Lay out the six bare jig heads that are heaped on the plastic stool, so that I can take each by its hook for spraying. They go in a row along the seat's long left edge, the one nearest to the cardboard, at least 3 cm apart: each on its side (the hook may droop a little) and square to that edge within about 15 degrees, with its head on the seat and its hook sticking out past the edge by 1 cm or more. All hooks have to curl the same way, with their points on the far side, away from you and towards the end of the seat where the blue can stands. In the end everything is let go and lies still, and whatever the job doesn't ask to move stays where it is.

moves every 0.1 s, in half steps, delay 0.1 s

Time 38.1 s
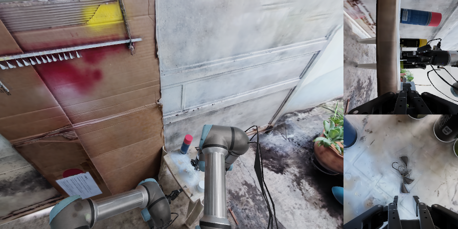C547 R553832406493600494594505468033 L519832365582511556509401506002

hold
hold
hold
hold
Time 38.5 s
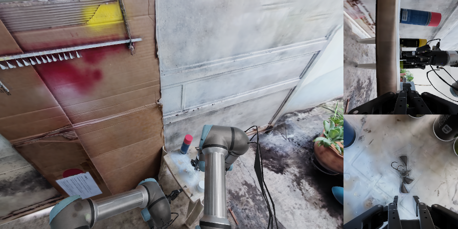C547 R553833405493600493594505467033 L519832365582511556508401506002

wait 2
R501500504502500500494 L502502500507502505498
R503500508502500500494 L500502500515502510498
R504508517502500500494 L500504500544506530498
R505516523 L500504500572510548498
R503528521 L502504500602512568498
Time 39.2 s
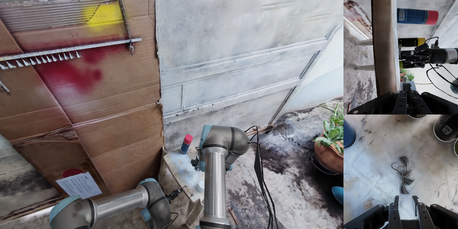C547 R553833407493600494594505468027 L520832365582510556515401495002

R502540514 L502504500624516584498
R501540508 L502504500639518594498
R500540502 L502504500646518599498
R498528500 L502504500649518603498
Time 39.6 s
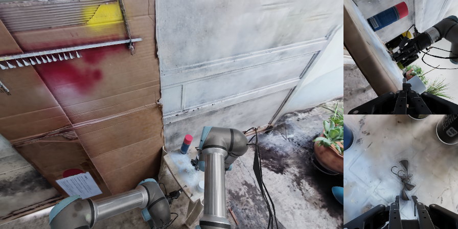C547 R553838408492600494594505468027 L520832365583510556547433442002

R498520500 L502504500653518604498
R500510502 L502504500657520606498
R500506502 L504504501661520609498
R500504502500500500472 L504504501664520611498
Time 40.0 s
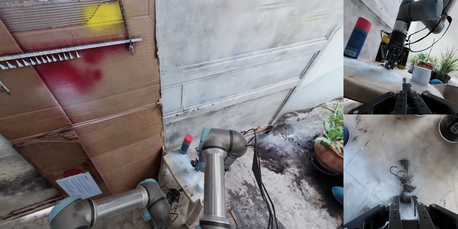C547 R553840408492600494594505468027 L520832365582510556556497417002

R500502500500500500472 L504504501668522614498
R500500500500500500473 L504504501672522616498
R498498500 L504504501676522619498
R498478500500500500481 L502508500672522616498
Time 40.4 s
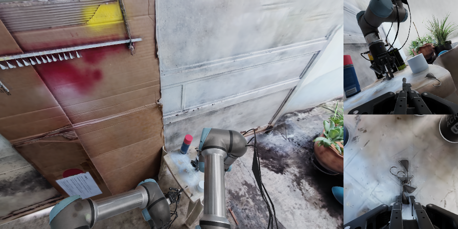C547 R553840408492600494594505468017 L521833365582510556538562432002

R500458500500500500483 L502510500670522614498
R500450500500500500483 L502518500642518596498
R500446502500500500483 L500522500616514578498
R500458502 L500522500583510556498
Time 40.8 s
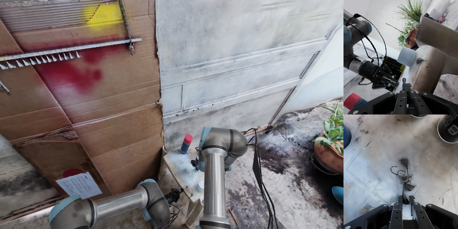C547 R553836408492600494594505468017 L521834365583510556504597476002

R500472502 L500520500550506535498
R500482502 L500514500526504518498
R500490502 L498510498513502510498
R500492502 L498506498505500505498
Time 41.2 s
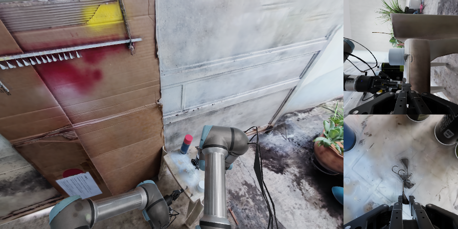C547 R553834408492600494594505468017 L521836365583510555493599492002

R500494502 L498504498
R500496502
hold
hold
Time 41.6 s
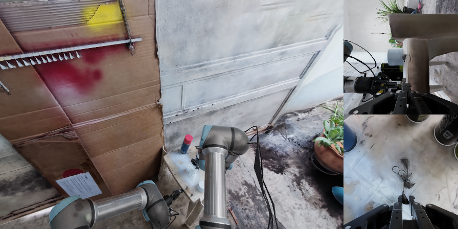C547 R553833408492600494594505468017 L521836365582510556492599493002

hold
hold
hold
R497500495500492500490 L500502500500500500514
R493500493500484500490 L500504500500500500506
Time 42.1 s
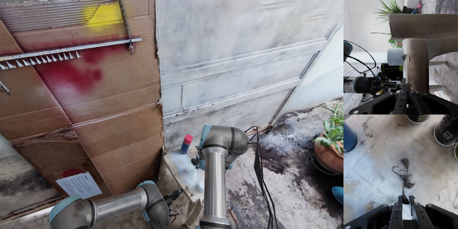C547 R553833408492600494594505468017 L521836365582511556492599493002

R476498481502450500490 L500506500500500500506
R464496471502418502490 L500508500500500500506
R447494458502384502490 L502506502
R436492451501358504490 L502506502
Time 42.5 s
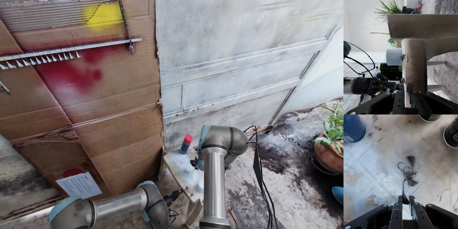C547 R549832405494600492600506497017 L521837365582511556492599492008

R427492446501340506490 L502504502
R423492441501332508490 L502504502
R422494439499326510490 L500502500500500498538
R422496439496324512490 L498500500500500498538
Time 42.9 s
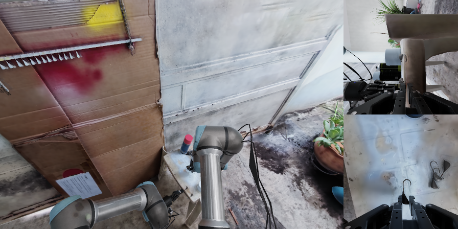C547 R540832398497599489579509561017 L521838365582511556492599493008

R420500439496324514490 L483496490500500498538
R420502439494324515490 L466492479500500500538
R420504439492324515490 L450490479500500500528
R420506437492326517490 L438488481500502502514
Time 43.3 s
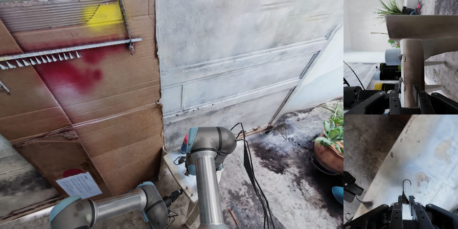C547 R531832392499599486526513596017 L518838363582511556492599492046

R429506444492342517490 L418482521497502508500
R436508449492360515490 L401478559494502513500
R455516464492398511490 L379476601489504519500
R469524474495432507490 L361474628487504522500
